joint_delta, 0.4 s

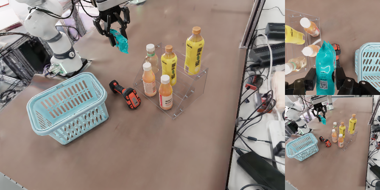R joints 12 -19 -20 -127 -11 117 30, 490 -96 358, 12 -7 -99, -53 -85 0, 35. Camera 867 -620 748, -34 56 -76, 91 39 -12

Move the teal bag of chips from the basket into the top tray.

R530570523566527497526501
